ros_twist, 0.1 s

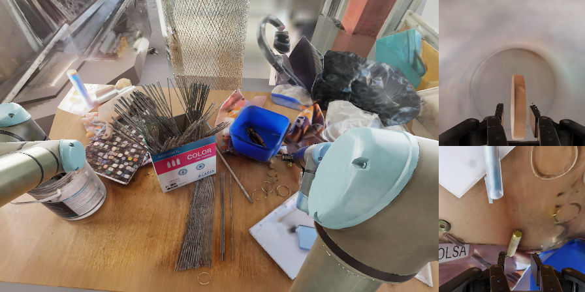R 601 -290 66, 57 3 -82, -1 100 3, 34. L 420 497 101, 0 1 -100, 0 100 1, 35. Camera 54 -40 789, 63 5 -77, 7 -100 0

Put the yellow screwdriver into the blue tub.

right_twist: {linear: {x: 0.000, y: 0.000, z: 0.000}, angular: {x: 0.00, y: 0.00, z: 0.00}}
right_gripper: {position: 0.034}
left_twist: {linear: {x: -0.006, y: -0.009, z: 0.023}, angular: {x: 0.00, y: 0.00, z: 0.00}}
left_gripper: {position: 0.036}
